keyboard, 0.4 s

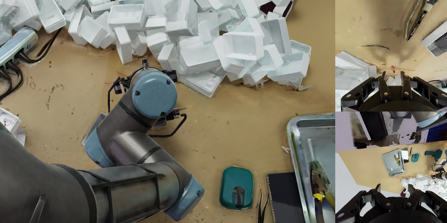R 391 493 184, 9 89 45, -98 -1 22, 88. L -60 850 522, -13 79 60, -98 0 -22, 51. Camera 897, 0 89 45, 100 0 0

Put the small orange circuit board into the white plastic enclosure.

L> a2 f9 w7 x23
